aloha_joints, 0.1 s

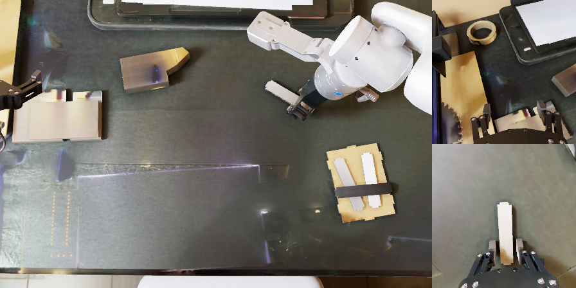R joints 76 37 -101 -85 70 55 11, 459 -110 17, 13 21 -97, 85 -53 0, 30. L joints 3 11 -24 -116 23 53 -58, 458 335 136, 78 -18 -60, -24 -97 -3, 71. Camera 151 15 856, 27 2 -96, 1 -100 -2
[0.047, 0.187, -0.421, -2.026, 0.397, 0.924, -1.004, 1.00, 1.330, 0.648, -1.767, -1.478, 1.220, 0.955, 0.185, 0.43]

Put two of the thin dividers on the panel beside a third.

[0.047, 0.187, -0.421, -2.026, 0.397, 0.924, -1.004, 1.00, 1.323, 0.635, -1.769, -1.461, 1.218, 0.950, 0.185, 0.43]
